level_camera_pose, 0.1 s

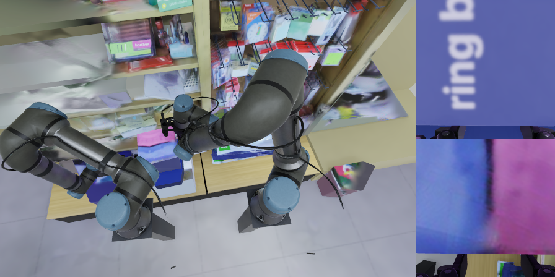R -169 980 503, -20 98 -5, -24 0 97, 60. L -364 1188 462, 98 11 17, 18 0 -98, 60. Camera 1804, -2 88 47, 100 2 0
R458745376480598495476500597060 L409797365598511517518500402060

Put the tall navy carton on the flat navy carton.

R457745376480598495476500597060 L409798365598511517518500402060
